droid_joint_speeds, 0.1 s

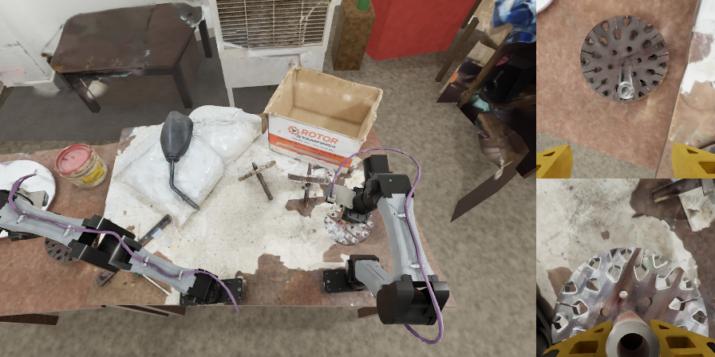R joints -5 60 58 -79 -16 -72, 173 -202 175, 17 26 -95, 92 -39 6, 17. L joints 70 127 133 -77 5 59, 185 687 199, 20 27 -94, 20 -95 -23, 56. Camera -146 46 976, 49 -3 -87, -8 -100 -2

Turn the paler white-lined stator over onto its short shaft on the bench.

[-0.15, -0.08, -0.46, 0.33, -0.17, -0.11, 0.98, 0.00, 0.00, 0.00, 0.00, 0.00, 0.00, 0.40]
